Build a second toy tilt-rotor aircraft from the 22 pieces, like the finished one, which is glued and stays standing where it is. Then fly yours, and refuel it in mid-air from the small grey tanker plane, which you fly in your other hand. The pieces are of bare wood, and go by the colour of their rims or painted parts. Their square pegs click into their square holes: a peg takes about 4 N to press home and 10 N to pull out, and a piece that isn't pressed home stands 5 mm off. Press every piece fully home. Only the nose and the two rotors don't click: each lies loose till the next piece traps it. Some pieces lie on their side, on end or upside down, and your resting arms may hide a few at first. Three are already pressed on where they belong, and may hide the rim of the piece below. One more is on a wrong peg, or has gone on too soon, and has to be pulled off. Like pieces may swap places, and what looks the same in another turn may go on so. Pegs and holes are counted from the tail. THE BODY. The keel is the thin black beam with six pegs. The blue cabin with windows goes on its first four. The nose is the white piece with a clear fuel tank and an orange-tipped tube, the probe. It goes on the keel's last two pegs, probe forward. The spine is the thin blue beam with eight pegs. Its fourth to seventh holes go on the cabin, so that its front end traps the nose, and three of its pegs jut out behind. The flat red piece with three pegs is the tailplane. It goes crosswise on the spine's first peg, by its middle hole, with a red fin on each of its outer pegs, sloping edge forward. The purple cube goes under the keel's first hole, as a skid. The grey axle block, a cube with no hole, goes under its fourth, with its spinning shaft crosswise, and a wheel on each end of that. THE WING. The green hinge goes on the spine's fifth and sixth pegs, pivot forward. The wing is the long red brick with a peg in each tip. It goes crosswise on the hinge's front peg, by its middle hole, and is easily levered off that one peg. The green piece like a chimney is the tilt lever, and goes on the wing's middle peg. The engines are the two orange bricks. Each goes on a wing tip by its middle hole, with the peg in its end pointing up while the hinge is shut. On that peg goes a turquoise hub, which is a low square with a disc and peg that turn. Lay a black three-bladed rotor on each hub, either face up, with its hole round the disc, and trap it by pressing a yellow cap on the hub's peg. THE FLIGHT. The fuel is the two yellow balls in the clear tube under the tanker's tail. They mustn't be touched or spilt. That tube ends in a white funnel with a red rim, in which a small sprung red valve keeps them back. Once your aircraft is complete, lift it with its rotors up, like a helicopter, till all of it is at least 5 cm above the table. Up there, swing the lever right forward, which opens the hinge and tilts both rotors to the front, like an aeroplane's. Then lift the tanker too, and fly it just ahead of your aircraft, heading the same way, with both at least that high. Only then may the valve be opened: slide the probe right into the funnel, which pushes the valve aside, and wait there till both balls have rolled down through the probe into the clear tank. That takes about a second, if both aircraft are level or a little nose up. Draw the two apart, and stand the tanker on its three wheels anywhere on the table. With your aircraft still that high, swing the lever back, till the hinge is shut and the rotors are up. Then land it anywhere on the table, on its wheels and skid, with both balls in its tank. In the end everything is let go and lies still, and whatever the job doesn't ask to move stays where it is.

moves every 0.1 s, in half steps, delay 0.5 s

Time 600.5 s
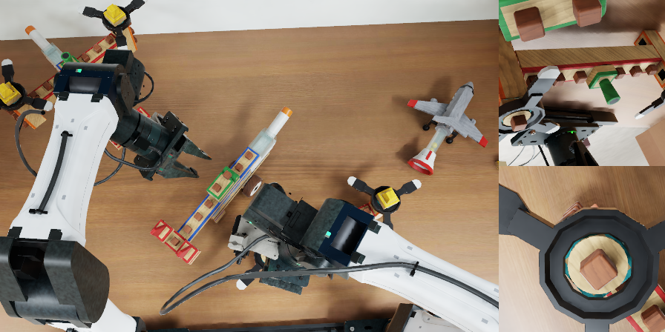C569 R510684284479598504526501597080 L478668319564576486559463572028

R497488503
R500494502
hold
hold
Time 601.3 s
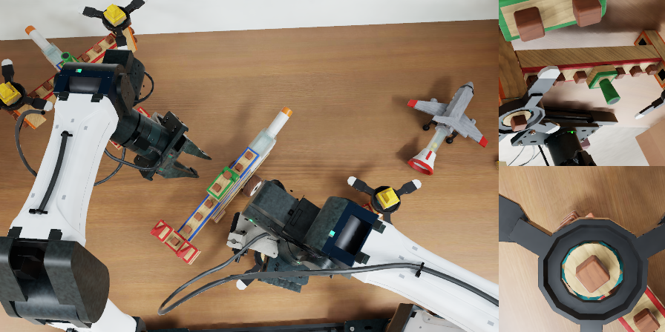C569 R510681285477597506525500597080 L478668319564576486559463572028

R500472525501510502500
R507478541498520500500
R517482576495538497478
R523488602493554496478
R538492620491566496489
R547492622490572498500
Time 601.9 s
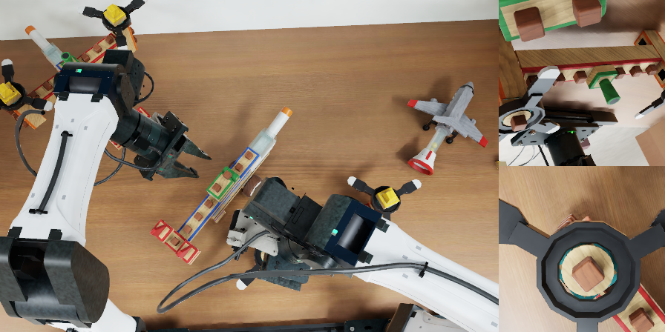C569 R509679286475597507526500597080 L478668319564576486559463572028

R561496623490574498500
R570498621490576498500
R582502614490576498500
R589504609490576500500
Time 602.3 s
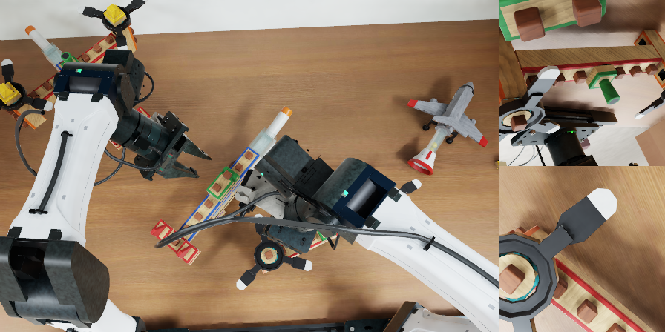C569 R514673302478597512551501586058 L478668319564576486559463572028

R601508602490576500500
R609510597490574500500
R617514587490574500500
R625516581492572500500
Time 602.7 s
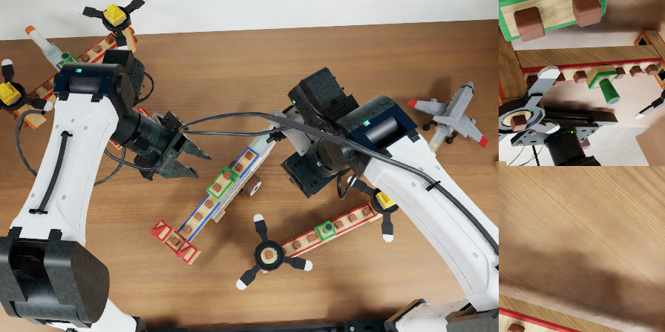C569 R524670321482597516579505562058 L478668319564576486559463572028

R631518570492572500500
R635520563490572500500
R640522549490570500500
R644526542492570500500
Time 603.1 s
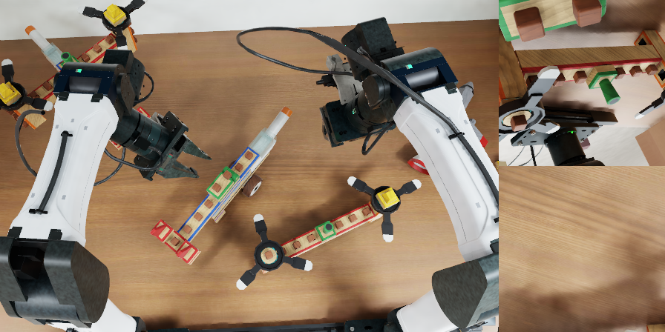C569 R544668340488597519598508519058 L478668319564576486559463572028

R649528529492568500500
R649528523492568500500
R652532509491568502500
R652534501491568502500
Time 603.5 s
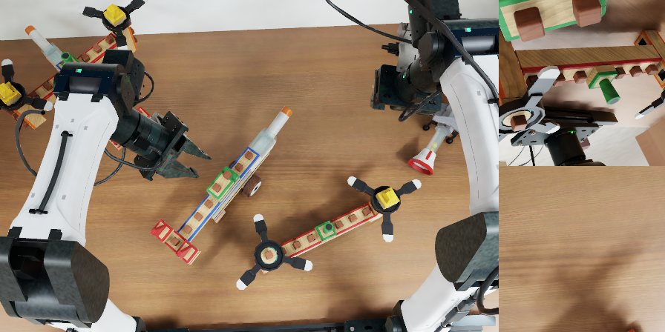C569 R568668351494598520597510479058 L478668319564576486559463572028

R653536487491566502500
R653536480491566502500
R649538469491566504500
R647542461491566504500
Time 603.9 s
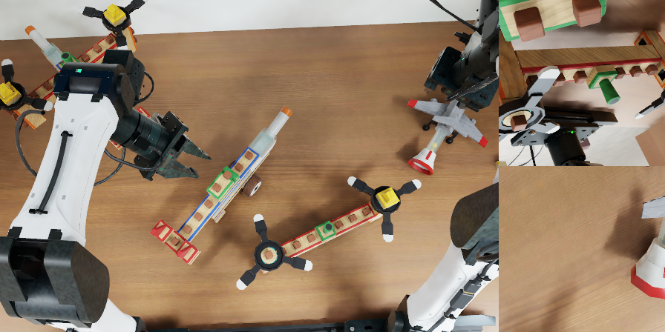C569 R591669354499598520585511449058 L478668319564576486559463572028

R630552453489560504500
R616560451488554505500
R579572459484542508500
R553582467481532510500
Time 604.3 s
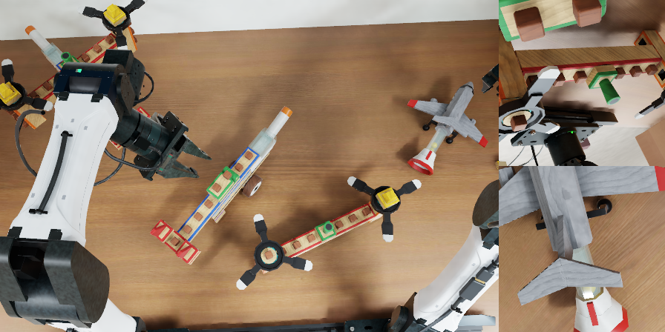C569 R620671351505598518557512418058 L478668319564576486559463572028

R525608479478520513500
R510628484476514513500
R502642484474508514500
R494646480474506514500
